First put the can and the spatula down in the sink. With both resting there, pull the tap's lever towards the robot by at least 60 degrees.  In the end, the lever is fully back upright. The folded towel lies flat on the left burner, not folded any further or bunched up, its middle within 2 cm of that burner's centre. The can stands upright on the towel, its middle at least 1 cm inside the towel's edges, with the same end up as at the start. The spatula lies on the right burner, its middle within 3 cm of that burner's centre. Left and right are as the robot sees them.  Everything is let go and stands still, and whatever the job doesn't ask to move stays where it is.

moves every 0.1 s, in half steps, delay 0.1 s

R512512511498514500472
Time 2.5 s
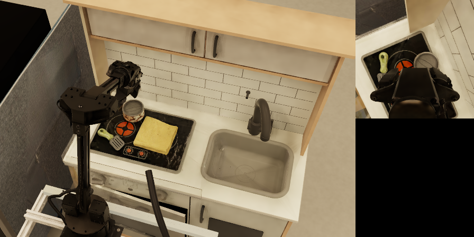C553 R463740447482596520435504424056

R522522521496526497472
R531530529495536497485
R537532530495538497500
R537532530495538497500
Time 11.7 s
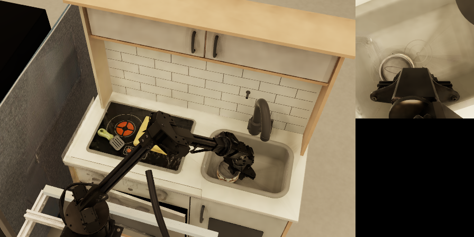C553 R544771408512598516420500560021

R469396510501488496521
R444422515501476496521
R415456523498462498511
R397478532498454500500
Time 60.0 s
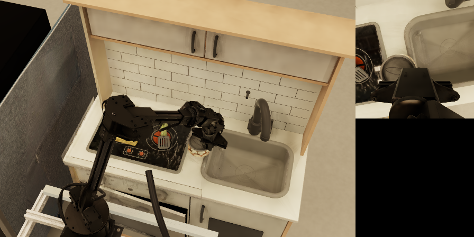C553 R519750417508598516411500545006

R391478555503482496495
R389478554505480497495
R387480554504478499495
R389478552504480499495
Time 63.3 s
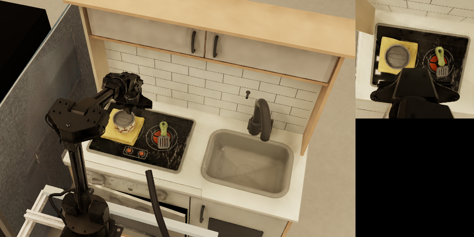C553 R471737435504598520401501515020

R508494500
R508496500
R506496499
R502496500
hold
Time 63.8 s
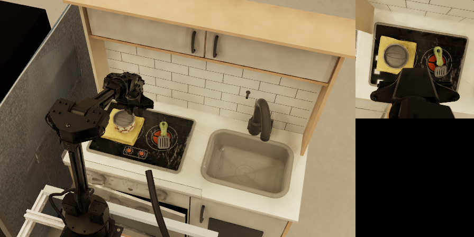C553 R472737435504598520401501514020

hold
hold
hold
hold
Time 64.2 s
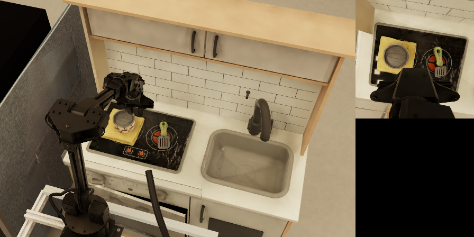C553 R472736435504598521401501513020

hold
hold
hold
hold
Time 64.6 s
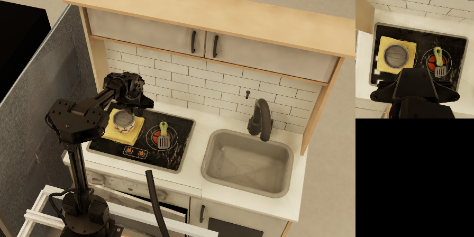C553 R472736435504598521401501513020

hold
hold
hold
hold
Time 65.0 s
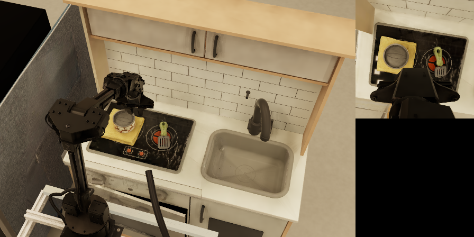C553 R472736435504598521401501513020

done
